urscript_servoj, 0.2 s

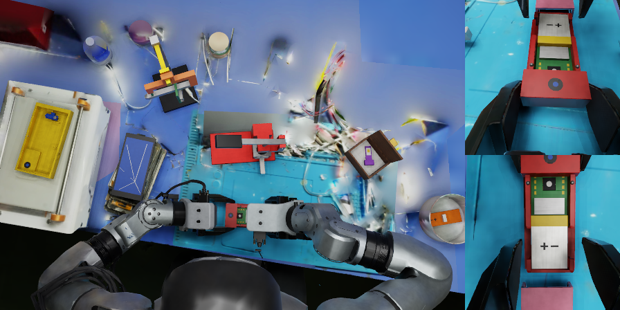R joints -41 -56 55 -45 19 62 34, 151 -68 38, 0 42 -91, 100 -2 0, 47. L joints -22 52 -55 -1 -19 -12 -36, 150 9 12, 1 -90 -44, -100 0 -2, 50. Camera 159 8 873, 14 0 -99, 4 -100 1
servoj([-0.7126, -0.9810, 0.9645, -0.7770, 0.3356, 1.0763, 0.5991]) # right
rq_move(108) # right
servoj([-0.3754, 0.9043, -0.9527, -0.0228, -0.3356, -0.2140, -0.6324]) # left
rq_move(99) # left

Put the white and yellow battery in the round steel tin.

servoj([-0.7007, -0.9725, 0.9803, -0.7573, 0.3218, 1.0586, 0.5879]) # right
rq_move(111) # right
rq_move(148) # left
